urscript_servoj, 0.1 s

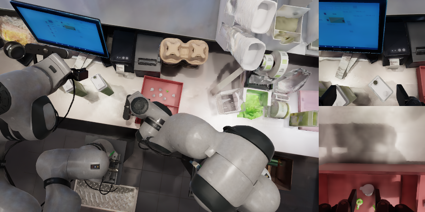R joints 46 19 11 -141 -11 159 -23, 250 96 28, 0 0 -100, 100 -3 0, 31. L joints 8 -63 3 -162 -1 126 11, 348 366 395, 46 2 -89, 0 -100 -3, 89. Camera 183 15 1104, 11 2 -99, 16 -99 0
servoj([0.7958, 0.3335, 0.1875, -2.4647, -0.1940, 2.7776, -0.3967]) # right
rq_move(166) # right
servoj([0.1453, -1.0980, 0.0552, -2.8292, -0.0148, 2.2062, 0.1925]) # left
rq_move(1) # left

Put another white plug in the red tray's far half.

servoj([0.7979, 0.3627, 0.1825, -2.4518, -0.1981, 2.7983, -0.3936]) # right
rq_move(167) # right
